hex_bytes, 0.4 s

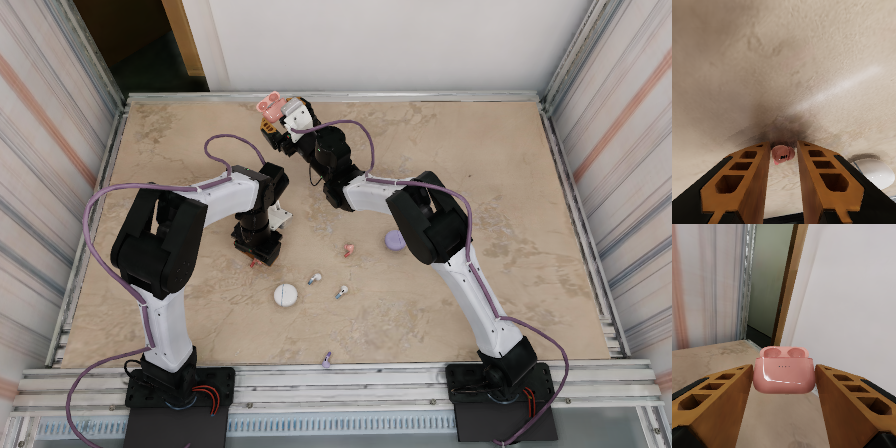R -122 771 720, -65 -12 75, 76 -22 62, 60. L -164 937 449, -5 99 -11, 88 -1 -48, 22. Camera 950, 0 87 50, 100 -1 0

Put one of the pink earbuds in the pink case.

800800800800800800CD57EE7D064D8258287A8CF7
